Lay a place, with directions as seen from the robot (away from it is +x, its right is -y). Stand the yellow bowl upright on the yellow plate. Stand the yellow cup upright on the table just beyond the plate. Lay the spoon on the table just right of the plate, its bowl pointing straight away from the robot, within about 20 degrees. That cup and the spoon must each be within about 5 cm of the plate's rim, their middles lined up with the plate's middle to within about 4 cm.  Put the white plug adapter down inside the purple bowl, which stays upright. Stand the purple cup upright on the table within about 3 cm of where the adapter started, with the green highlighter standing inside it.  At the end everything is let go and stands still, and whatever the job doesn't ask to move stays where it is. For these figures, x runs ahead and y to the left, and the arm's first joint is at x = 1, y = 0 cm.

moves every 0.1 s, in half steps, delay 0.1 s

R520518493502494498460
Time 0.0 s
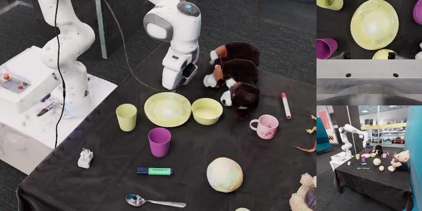C543 R521699492495600504451501413080e422615544

R539536486504488496460
R575566472512468491474
R604588463517450485494
R620602454523438485500
R626608449527434485500
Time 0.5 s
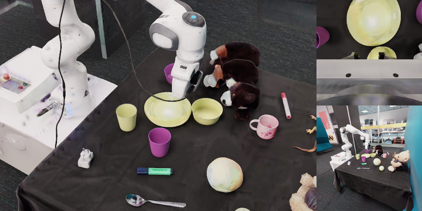C543 R529707489498600509466507406040e430617539

R616602454525442487500
R606592456521450489500
R580574464514466491500
R561558471510476493500
R539532482506486496500
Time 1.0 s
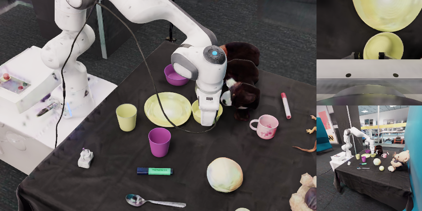C543 R545726483498598521497521402040e450626527

R525512489504492496500
R516498493502496496500
R512494495
R508494498
R506496498
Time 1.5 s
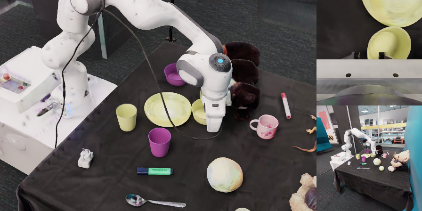C543 R549729482498598522501522402040e454629525

R504498498
hold
hold
hold
hold
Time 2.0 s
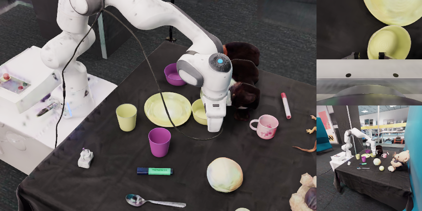C543 R549728481499597523502523403040e454629524

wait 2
R500516504
R500530508
R500530508
R500534508
R500534508
R498532508
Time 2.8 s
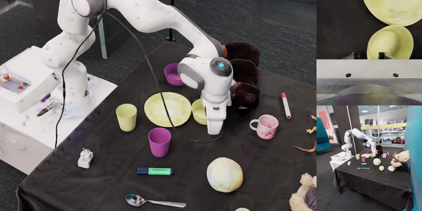C543 R550732482498597524502524403040e456630523

R498528508
R496522508
R496520508
R496520508
R494522508
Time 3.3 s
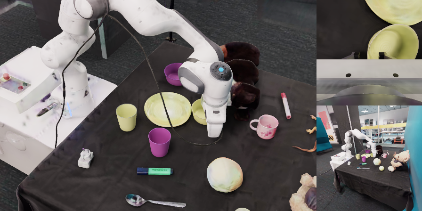C543 R550737483498597524502524403040e457632523

R494520508
R494514506
R496510504
R496506504
R496504504
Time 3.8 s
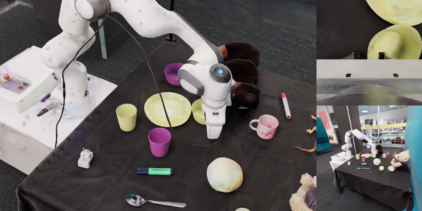C543 R550739484498597524502524403040e458632522

R496504504
R496504504
R494502504
R494500504
R494496502
R494494502
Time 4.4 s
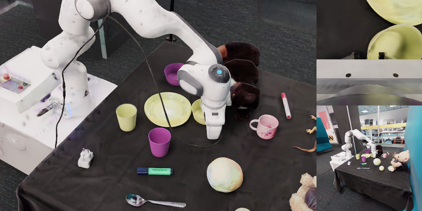C543 R550740484499597523502523403040e458632522

R496492500
R496494500
R498496500
hold
hold
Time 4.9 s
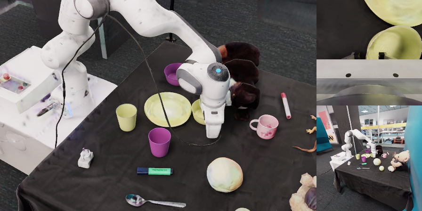C543 R550739484499597523502523403040e457631523

hold
hold
R500500498500500500460
R500500498500500500460
R500500498500500500475
R502500500500500500495
